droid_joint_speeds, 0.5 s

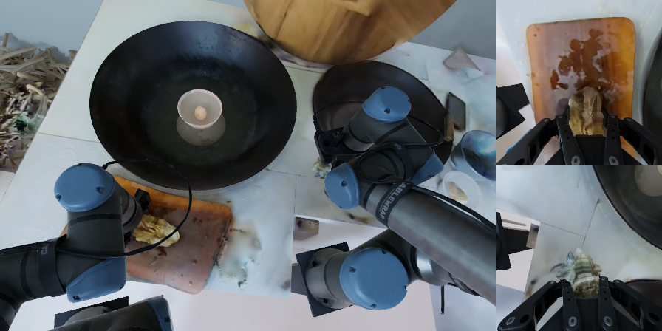R joints -77 -72 -145 -55 89 -76, 300 -376 68, 0 0 -100, 100 -2 0, 43. L joints -88 -68 -152 -52 90 -55, 243 179 41, 0 1 -100, 83 -55 0, 61. Camera 82 15 744, 36 -21 -91, -23 -97 13

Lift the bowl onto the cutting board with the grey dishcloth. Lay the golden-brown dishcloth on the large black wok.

[0.00, 0.00, 0.00, 0.00, 0.00, 0.00, 0.96, 0.00, 0.05, 0.04, -0.11, 0.00, 0.00, 0.79]
